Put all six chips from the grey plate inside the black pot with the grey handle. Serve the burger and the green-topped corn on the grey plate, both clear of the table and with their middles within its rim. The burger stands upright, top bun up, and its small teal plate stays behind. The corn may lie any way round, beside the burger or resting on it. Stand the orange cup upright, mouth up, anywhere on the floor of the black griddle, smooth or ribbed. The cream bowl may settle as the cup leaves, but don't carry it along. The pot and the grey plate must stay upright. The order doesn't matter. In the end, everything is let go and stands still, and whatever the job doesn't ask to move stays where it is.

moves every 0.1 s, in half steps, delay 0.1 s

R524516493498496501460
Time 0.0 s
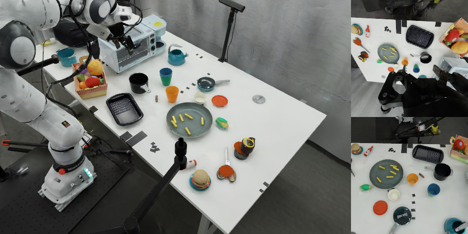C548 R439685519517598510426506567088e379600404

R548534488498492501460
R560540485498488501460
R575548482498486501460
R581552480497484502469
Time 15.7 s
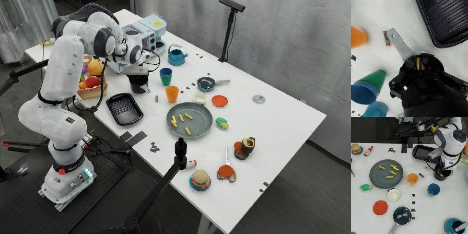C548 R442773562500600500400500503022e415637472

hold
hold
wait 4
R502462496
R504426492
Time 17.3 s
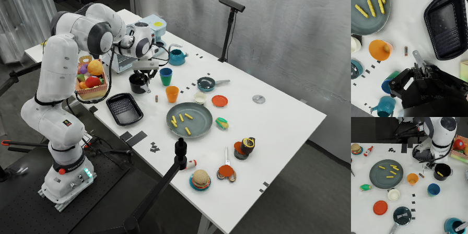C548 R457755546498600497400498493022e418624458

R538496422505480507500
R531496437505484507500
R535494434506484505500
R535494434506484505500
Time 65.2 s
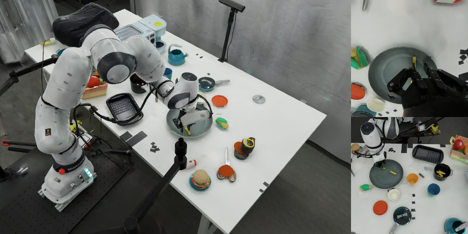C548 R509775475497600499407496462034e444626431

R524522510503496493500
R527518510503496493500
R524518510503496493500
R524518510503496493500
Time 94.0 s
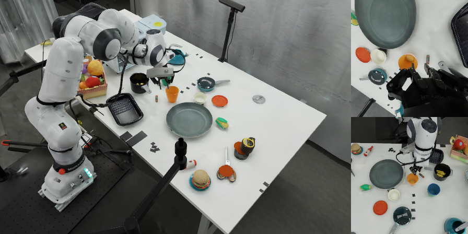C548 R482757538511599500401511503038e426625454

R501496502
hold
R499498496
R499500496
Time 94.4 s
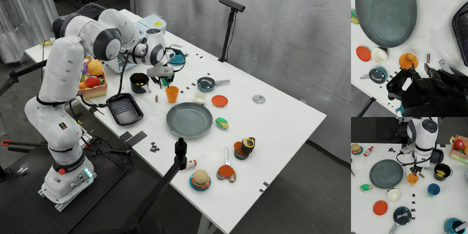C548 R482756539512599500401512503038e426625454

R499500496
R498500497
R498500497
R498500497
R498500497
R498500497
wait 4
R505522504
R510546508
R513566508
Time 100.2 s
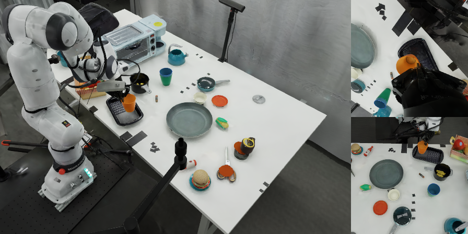C548 R426754507512599499401512503004e398604432

R478536496
R485534503
R492532510
R498530511
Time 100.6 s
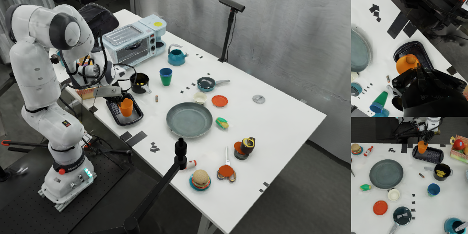C548 R422759504512599499401512503004e400605435

R499528513
R500526514
R501524516
R504524519
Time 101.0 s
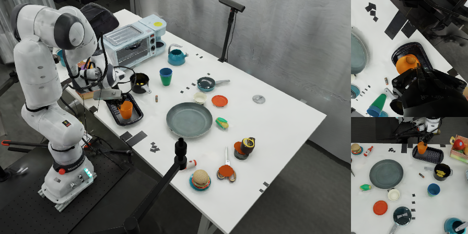C548 R421763503512599499401512503004e402606437

R505518521
R505514521
R505508521
R505504521
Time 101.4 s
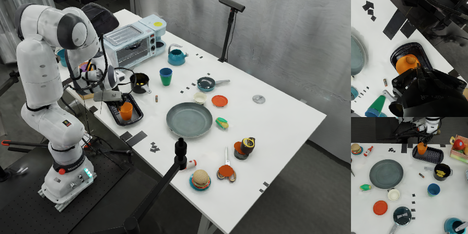C548 R421765503511599499401511503004e403607439

R507504520
R505504518
R506504515
R502504510
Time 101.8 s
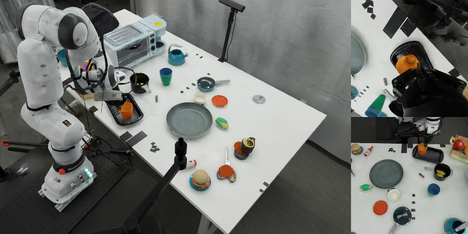C548 R421765505512599500401512503004e404608440

R502504506
hold
hold
R502498496
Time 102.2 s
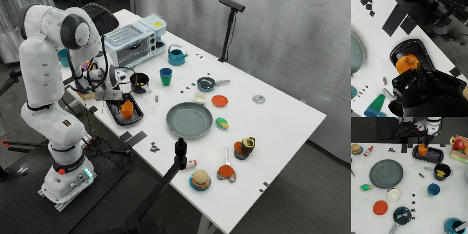C548 R422765506511599500401511503004e404608441

R501496494
R499496496
R499496496
R499496496
R499496496
R499496496
R499496496499500498530
R500496497499500498530
R500496497499500498528
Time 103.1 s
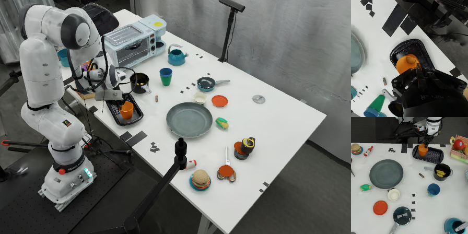C548 R422766506511599499401511503011e404608441

R502496499500500500519
R502496499502500499510
hold
hold
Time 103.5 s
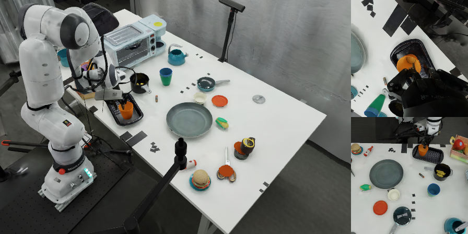C548 R422765506512599499401512503034e404608441

hold
hold
hold
hold
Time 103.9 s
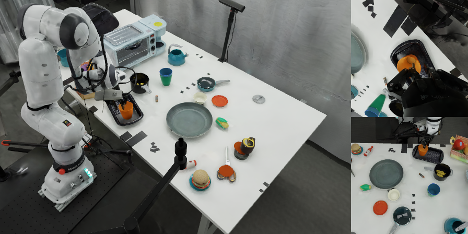C548 R422765505512599499401512503034e404608440

hold
R505466497501502502500
R510430490501504502500
R530424469501508502540
R550428446498510501540
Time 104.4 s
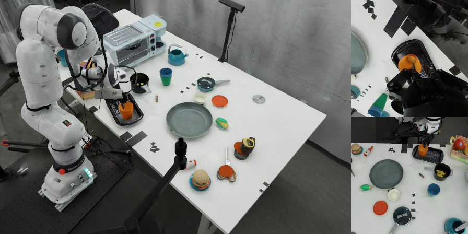C548 R423761506511599500401511506036e402607437

R563444426498510501540
R549466437497506502540
R550482436498508504532
R555492435498508504523
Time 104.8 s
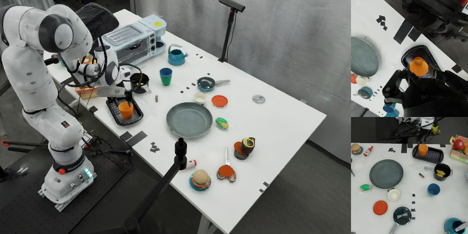C548 R431753497512599500402512514074e397602427

R564498428499510506514
R553498443501508504505
R556498444501508504500
R559498444502508503500
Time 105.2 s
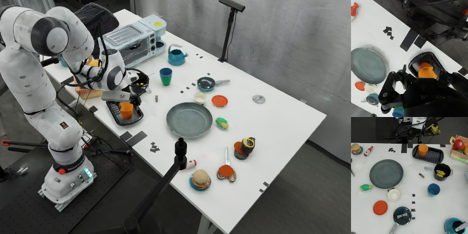C548 R439753488511599498403511520088e396601423

R566498437502510503500
R555500449502508503500
R557500448504508502500
R558500447505508504500
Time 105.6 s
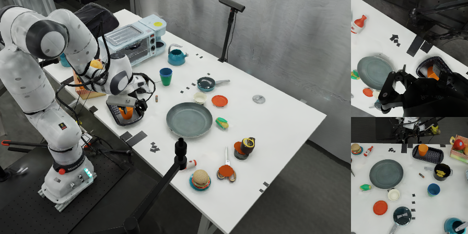C548 R447753480510599497404510527088e397601420

R567500439505510504500
R556500451504508502500
R559500449504508502500
R561500445504508502500
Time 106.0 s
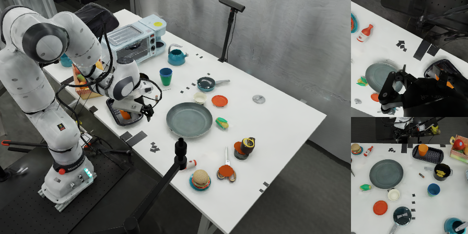C548 R455753472509600497406509533088e398601419

R570500436502510503500
R559500449504506502500
R562500449504508502500
R567500449504508502500
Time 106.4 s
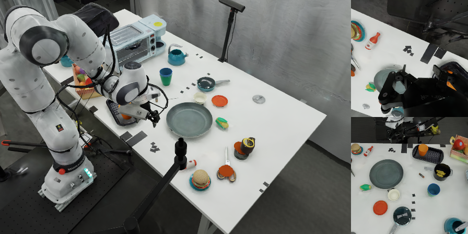C548 R462752464508600497408508539088e400601417

R576502442502510503500
R567502453502508503500
R569506449502508503500
R571510445501508504500
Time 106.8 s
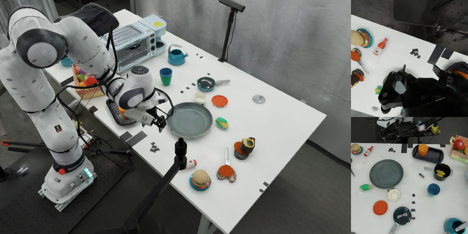C548 R470751456507600498411507545088e401601415

R579512438501510504500
R567512449499508506500
R569512445499508506500
R572514442500508507500
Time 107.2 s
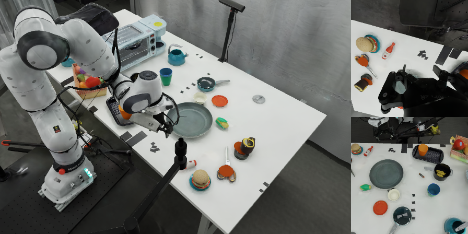C548 R480751447507600499415507552088e404602415

R579512432500510507500
R568512443499508506500
R569514442497508507500
R571514441499508508500
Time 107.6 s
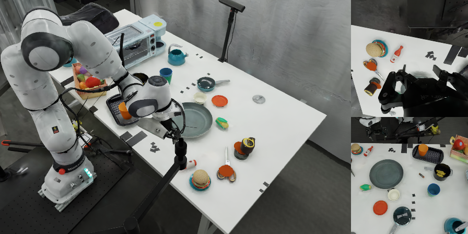C548 R487751440507600499418506557088e408602415

R578514433500510507500
R566514444500506507500
R569516442500508507500
R571518441500508507500
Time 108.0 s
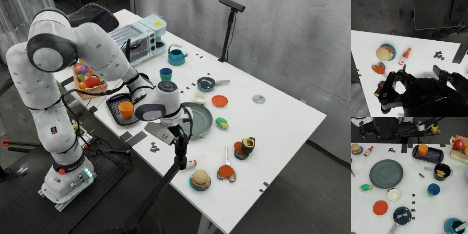C548 R496751431505600499422505563088e413604416

R578516433500510507500
R566518444500506507500
R568520440500508507500
R571522441500508507500
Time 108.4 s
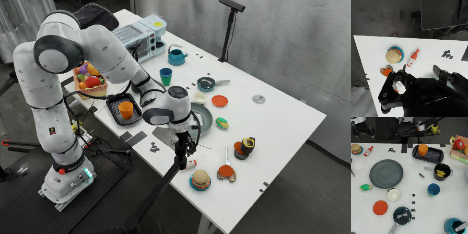C548 R505750423504600499427504568088e418606416

R578522433500510507500
R566522444502506506500
R566528444503506508500
R564534448503506508500
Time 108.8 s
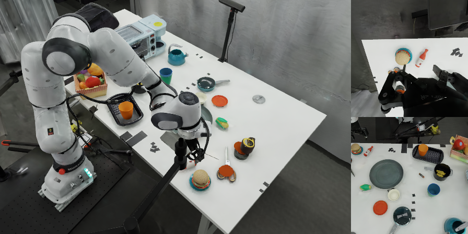C548 R513751414504600499432504573088e423608416

R562536449503506508500
R558536454502506506500
R549534461502504506500
R539538472502502506500
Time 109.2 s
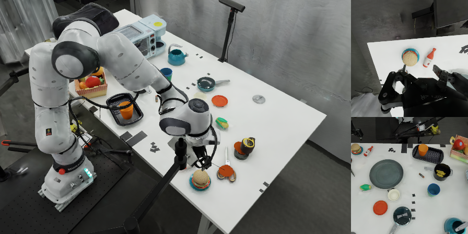C548 R520753408503600498436503577088e429611416

R530540479505500507500
R524542486505500507500
R519542489503500505500
R518542490503498505500
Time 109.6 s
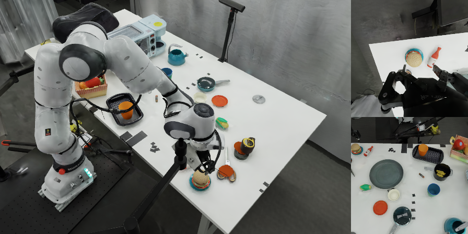C548 R522755406502600498438503578088e433613417

R517540493503498505500
R519540492
R517536493505498504500
R515532494505498504500
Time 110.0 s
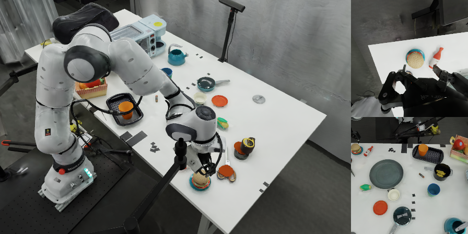C548 R523758404501600498439502579088e435615417

R513526498504498502500
R512524499504496502500
R511522502504496502500
R511522502504496502500
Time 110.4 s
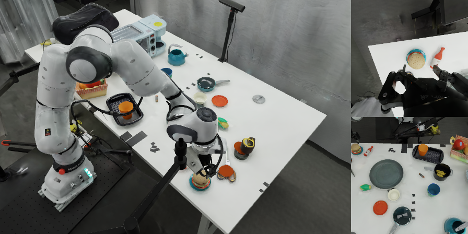C548 R524758404501600498439502579088e436616417

R510520500504496502500
R508516497
R503510498
R502502499
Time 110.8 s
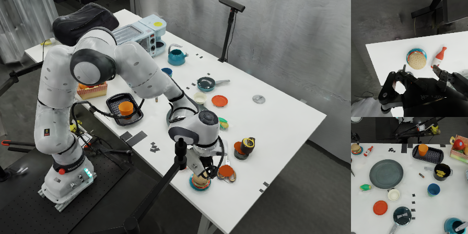C548 R525761404500600499438500579088e438618417

R500496503
R498494504
R497494502
R494496502
